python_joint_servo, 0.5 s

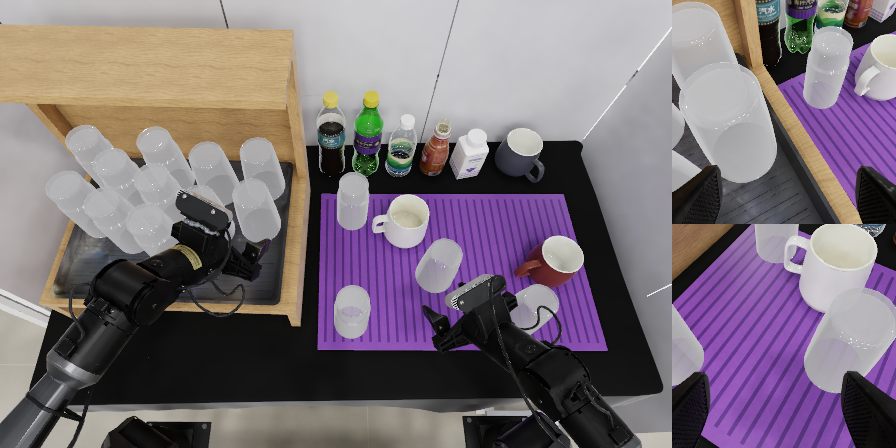R joints 27 45 -32 0 33 0, 212 -188 179, 66 37 -65, 49 -87 0, 69. L joints -31 65 -63 0 43 2, 295 140 264, 64 -39 -66, -51 -86 1, 70. Camera -1 -5 865, 46 0 -89, -1 -100 -1
right.servo_j([0.475, 0.777, -0.564, -0.009, 0.583, -0.005])
right.gripper.move(0.069)
left.servo_j([-0.542, 1.137, -1.104, -0.005, 0.744, 0.029])
left.gripper.move(0.070)

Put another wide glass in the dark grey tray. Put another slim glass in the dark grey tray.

right.servo_j([0.187, 0.592, -0.450, 0.026, 0.574, -0.042])
right.gripper.move(0.070)
left.servo_j([-0.665, 1.394, -1.235, 0.005, 0.602, 0.027])
